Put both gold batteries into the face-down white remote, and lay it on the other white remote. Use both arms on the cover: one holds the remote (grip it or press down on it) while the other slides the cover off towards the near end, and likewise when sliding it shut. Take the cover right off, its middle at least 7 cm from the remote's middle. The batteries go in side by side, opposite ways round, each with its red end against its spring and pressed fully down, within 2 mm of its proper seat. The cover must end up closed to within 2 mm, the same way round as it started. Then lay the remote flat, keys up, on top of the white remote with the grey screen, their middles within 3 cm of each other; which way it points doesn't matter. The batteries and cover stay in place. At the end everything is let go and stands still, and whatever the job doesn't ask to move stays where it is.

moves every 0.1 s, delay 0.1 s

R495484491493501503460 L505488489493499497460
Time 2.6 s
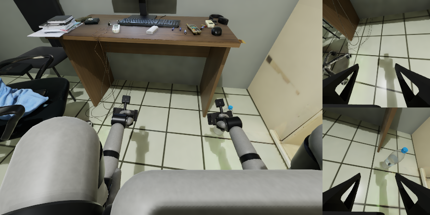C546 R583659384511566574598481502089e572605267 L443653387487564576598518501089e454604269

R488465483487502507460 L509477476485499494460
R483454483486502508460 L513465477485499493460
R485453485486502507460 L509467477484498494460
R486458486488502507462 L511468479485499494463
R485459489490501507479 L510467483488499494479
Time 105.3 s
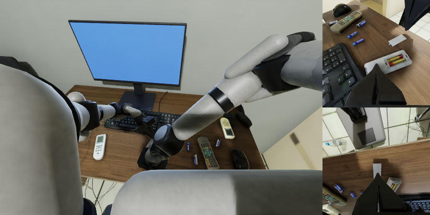C545 R494637301500600500405500530000e558526309 L493639336556561444427505432000e452556304

R501498502 L494508492498500503500
R501498502 L494508492498500503500
R500498501 L494508492497501503500
L494508492497501502500
L494508492497500502500
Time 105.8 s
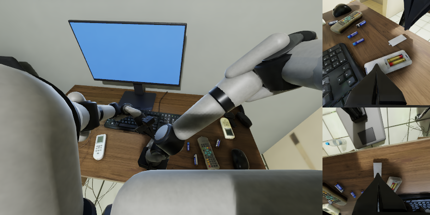C545 R494636302500600500405500530000e558525309 L493639336556561444427504432000e452556304

L494508492498500502500
L494508492498500502500
L494508492498500502500
L494508492498500502500
L494508492498500502500
R499504498500499500540 L494508492498500502500
R499508497500499500540 L494508492498500502500
R499510496500500500531 L494508492498500503500
R498510495500500500510 L494508492498500502500
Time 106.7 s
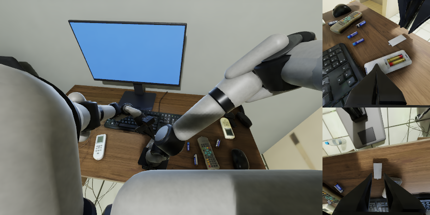C545 R495638301500600500404500530039e558526309 L493639336556561444427505432000e452556304

R497511497 L494508492498500502500
R498512498 L494508492498500502500
R499511499 L494508492498500502500
R498507499 L494508492498500502500
R498507500 L494508492498500502500
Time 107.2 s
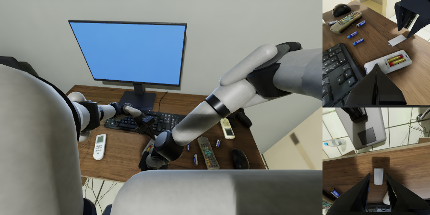C545 R494642300500600500404500530039e557530309 L493639336556561444427505432000e452556304

R498508499e502511500 L494508492498500502500
R499509499e502512500 L494508492498500502500
R500509498 L494508492498500502500
R501506502 L494508492498500502500
R501503501 L494508492498500502500
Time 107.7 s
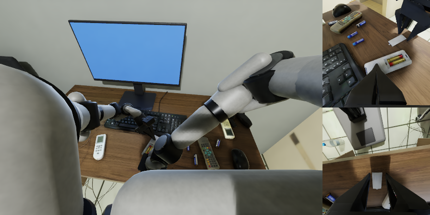C545 R494645300499600501404499529039e557534309 L493639336556561444427505432000e452556304

L494508492498500502500
L494508492498500502500
L494508492498500502500
L494508492498500502500
L494508492498500502500
L494508492498500502500
L494508492498500502500
L494508492498500502500
L494508491498500502500
L494509491498500502500
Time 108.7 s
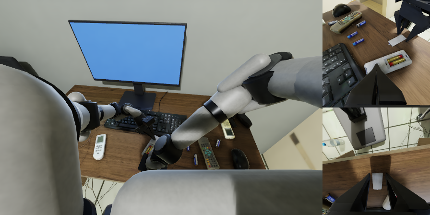C545 R494645300500600501404499529039e557534309 L493639336556561444427505432000e452556304

L494508492497501503500
L494508492497501503500
R501500500500500500480 L494508492498500502500
R501500501500500500480 L494508492498500502500
R500500501500500500490 L494508492498500502500
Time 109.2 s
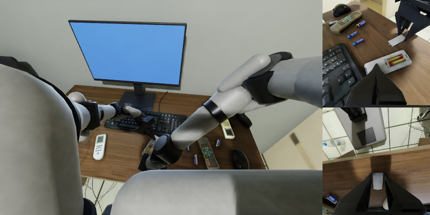C545 R494646300500600500404500529025e557534309 L493639336556561444427504432000e452556304

R501500500500500500495 L494508492498500502500
R500497501500500500495 L494508492498500502500
R500495501500501500495 L494509492498500502500
R499485501500500501505e508492500 L494508492498500502500
R497475501e509485499 L494508492498500502500
R487477511500504501500 L494508492498500502500
R479485520499508501500 L494508492498500502500
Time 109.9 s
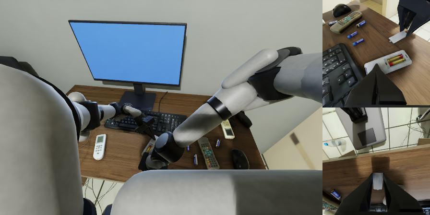C545 R493640301500600500405499530025e558532309 L493639336556561444427504432000e452556304

R482492518499507500500 L494508492498500502500
R486497511499505500500 L494508492498500502500
R485498507498504501500 L494508492498500502500
R484498509499505501500 L494508492498500502500
R487498507499504500500 L494508491498500502500
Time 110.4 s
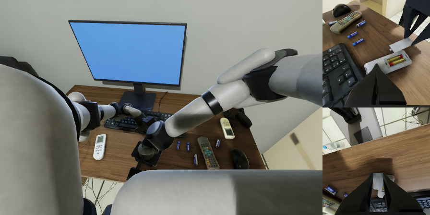C545 R486639310500600500408499540025e556533310 L493639336556561444427504432000e452556304

R489498503498503501500 L494508492498500502500
R490497504 L494508492498500503500
R492498504499502500500 L494508492498500502500
R491497503499502500500 L494508492497500502500
R489496502499502501500 L494508492498500502500
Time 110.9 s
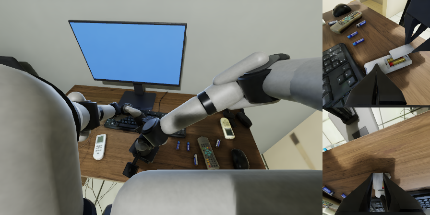C545 R484639312500600500410500544025e555535310 L493639336556561444427505432000e452556304

R491497502 L494509492498500503500
R494498501 L494508492498501503500
R495497499 L494508492497501503500
R495496499 L494508492498500502500
R496496499 L494508492498500502500
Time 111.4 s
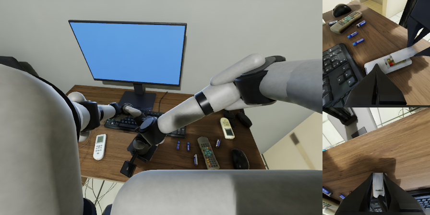C545 R482639313500600500411500545025e553536310 L493639336556561444427505432000e452556304

R496496499 L494508492498500502500
R497497499 L494508492498500502500
R498498499 L494508492498500502500
L494508492498500502500
L494508492498500502500
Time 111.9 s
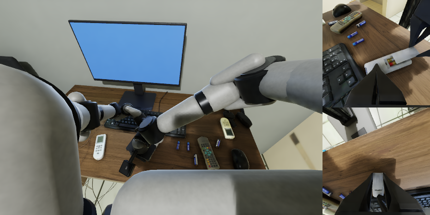C545 R481639313499600499411500545025e553536310 L493639336556561444427505432000e452556304

L494508492498500502500
L494508491498500502500
L494508491498500502500
L494508492498501503500
L494508492497501503500
L494508492498500502500
R499502498497501498500 L494508492498500502500
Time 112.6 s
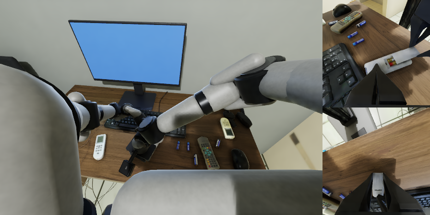C545 R481639313499600499411500546025e553536310 L493639336556561444427505432000e452556304

R498504497494500495500 L494508492498500502500
R498505500496500496500 L494508491498501503500
R500505501 L494508492498500502500
R502504501500500501500 L494508492497500502500
R503504503501500502500 L494508492497500502500
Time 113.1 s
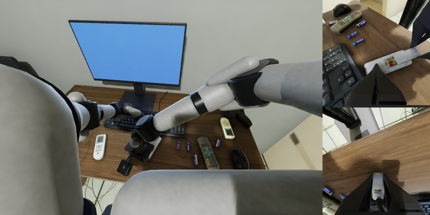C545 R480640313504600493411506545025e551537310 L493639336556561444427505432000e452556304

R503503504502500503500 L494508492498500502500
R504503504503501504500 L494508492498500503500
R503502503502501503500 L494508492498500503500
R502502502 L494508492498501503500
R503502502 L494508492498500502500
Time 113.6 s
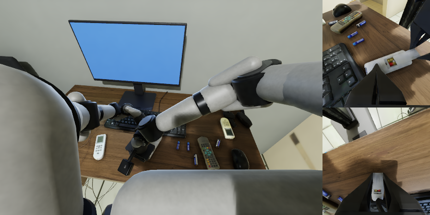C545 R480640313499600494411502546025e553537310 L494639336556561444427505432000e452556304

R503501503 L494508492497500502500
R503502503 L494508492498500502500
R502501502 L494509492498500502500
L494508492498501503500
L494508492498501503500
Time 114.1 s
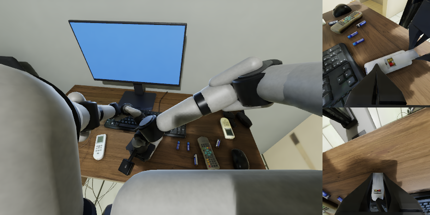C545 R481640314499600495411501546025e553537310 L494639336556561444427505432000e452556304

L494508492498500502500
L494508492498500502500
L494508492498501502500
L494508492498501502500
L494508492498500503500
L494508492498500503500
L494508491497501503500
L494508492497500502500
L494508492497500502500
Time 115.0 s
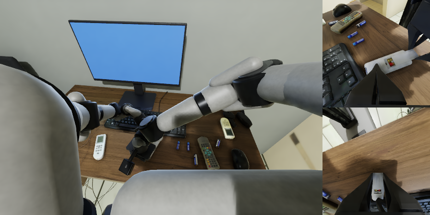C545 R481640314499600495411501546025e553537310 L494639336556561444427505432000e452556304

L494508492498501503500
L494508492498501503500
L494508492498500503500
R500500499500500500514 L494509492498500503500
R500500500500500500511 L494509492497501502500
R500500500500500500507 L494508492497501502500
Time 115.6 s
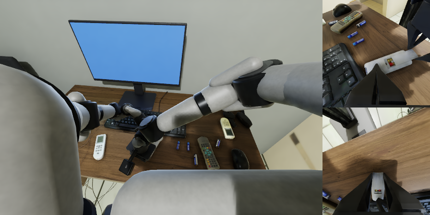C545 R481641314499600495411501546035e553537310 L494639336556561444427505432000e452556304

L494508492498500503500
L494508492498500503500
L494508492498500503500
R497499498 L494508492498500502500
R496499496501499501500 L494508492498500502500
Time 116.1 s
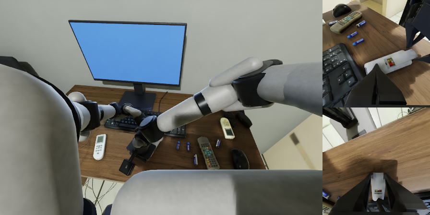C545 R481641314499600495411501546035e553538310 L494639336556561444427505432000e452556304

R494500493502499500500 L494508492498500502500
R495501491 L494508492498500502500
R493501490502499500500 L494508492498500502500
R493500491 L494508492498500502500
R494500490501499500500 L494508492498500502500
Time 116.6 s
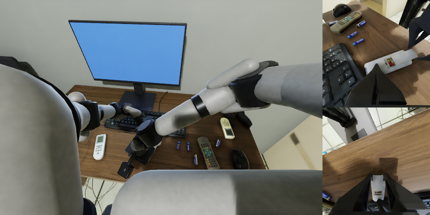C545 R480641311500600499412500547035e551538310 L494639336556561444427505432000e452556304

R494500490502500500500 L494508492498500502500
R495500492 L494508492498500502500
R495499494 L494508492498500502500
R497499498 L494508492498500502500
R497499498 L494508492498500502500
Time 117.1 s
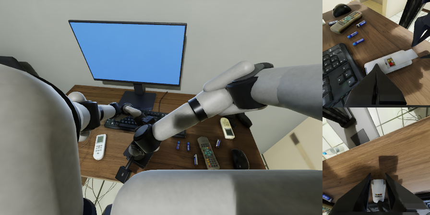C545 R479642309500600500412500547035e550539310 L494639336556561444427505432000e452556304

R498499499 L494508492497500502500
L494508492498500502500
L494508492498500502500
L494508491498500503500
L494508491498500503500
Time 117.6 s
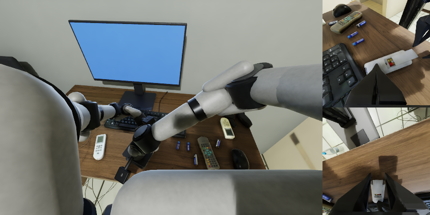C545 R478642309500600500412499547035e550539310 L494639336556561444427505432000e452556304

L493508492497501503500
L494508492497501502500
L494508492498501502500
L494508492
L494508492498500502500
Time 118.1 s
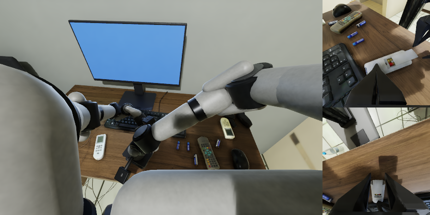C545 R478641309500600500412499547035e550539310 L494639336556561444427504432000e452556304

R501499503500500499474 L494508492498500502500
R501499506500500499474 L494508492498500502500
R501499505500500500487 L494508492498500502500
R503499505 L494509492498500502500
R504500507 L494508492498500502500
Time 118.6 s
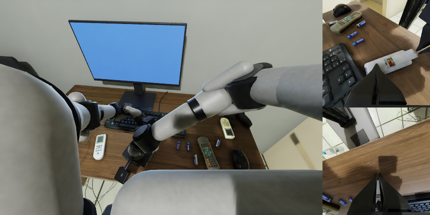C545 R478641309499600500411499546007e550539310 L494639336556561444427504432000e452556304

R505500509 L494508492498500502500
R507500512 L494508492498500502500
R507499513 L494508492498500502500
R505499510 L494509492498500502500
R505499509 L494508491498500502500
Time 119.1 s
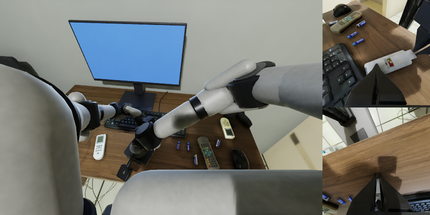C545 R479642312499600500411499546007e551538310 L494639336556561444427504432000e452556304

R505500510 L494508492498500502500
R505500511 L494508492498500503500
R505501510 L494508492498500502500
R504501508 L494509491498501502500
R504501507 L494508492498500502500
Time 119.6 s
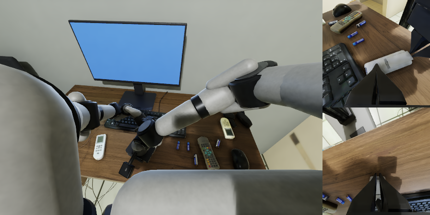C545 R480642314499600500411499545007e551538310 L494639336556561444427505432000e452556304

R504500507 L494508492497500503500
R504500507 L494508492497500503500
R504500506 L494508492498500503500
R504500506 L494508492498500503500
R504500506 L494508492497501503500
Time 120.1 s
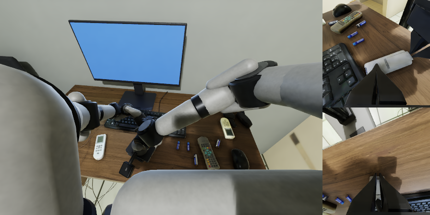C545 R480642314499600500411499545007e552538310 L494639336556561445427505432000e452556304

R503500505 L494508492497501502500
R502500502 L494508492498500502500
L494508492498500502500
L494508491498500503500
L494508492498500502500
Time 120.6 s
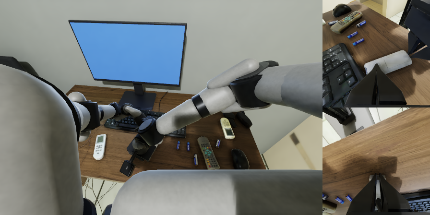C545 R481642315499600500411499546007e552538310 L494639336556561444427505432000e452556304

L493508492497501502500
L494508492497501502500
L494508492498500503500
L494508492498500503500
L493508492498500503500
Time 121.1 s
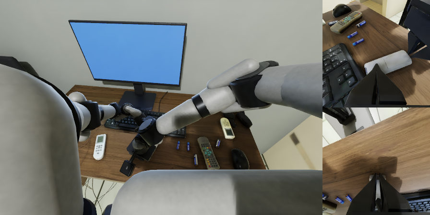C545 R481642315499600500411500546007e552538310 L494639336556561444427505432000e452556304

L494508492498500502500
L494508492498500502500
R498499492499500500540 L495506494
R496498484499500500540 L496504495
R496493487499500500540 L498499500499500500500
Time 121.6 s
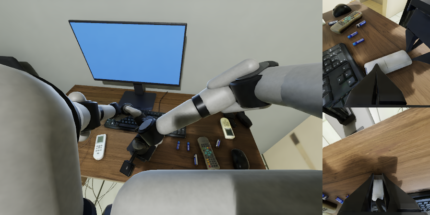C545 R481642315500600501412500547031e552538310 L494639336556561444427505432000e452556304

R494488492499499500528 L500495505500500499500
R497487495499498500516 L494486509500498499500
R497487498500499501505 L488477514500496498500
R500490498 L479470518499490495500
R500491499500499500500 L477466521499485493500
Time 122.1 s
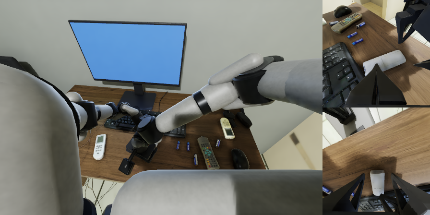C545 R482638316501600502412500547067e553535310 L489634338561558445431504428000e448554303

R499493499 L481476514499489495500
R501495501502498499500 L481476512499488495500
R505496505503499498500 L480470513498485493500
R504497502 L484477510499489495500
R504498505503499498500 L481476508499487495500
